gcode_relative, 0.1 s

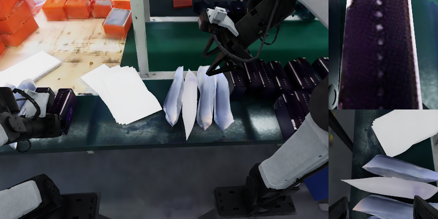R 290 -146 250, -1 62 -78, 100 -1 -1, 65. L 249 316 47, 59 -7 -80, -5 -100 5, 46. Camera -74 -10 571, 57 -4 -82, -5 -100 1

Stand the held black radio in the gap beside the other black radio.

T1 G91 G1 X0.0 Y0.0 Z0.0 A0.0 B0.0 C0.0 S65.8
T2 G91 G1 X0.6 Y0.2 Z-1.1 A0.0 B0.0 C0.0 S0.7
